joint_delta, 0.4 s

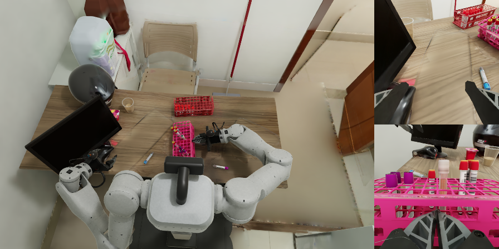R joints -30 -43 -8 -74 56 -24 53, 388 -24 74, -8 94 -34, 100 9 0, 1. L joints 124 -81 -152 -121 1 28 -82, 254 400 147, 75 -32 -58, -38 -92 0, 82. Camera -170 -21 1263, 49 2 -87, 7 -100 1

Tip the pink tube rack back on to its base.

R466480518561503465530499
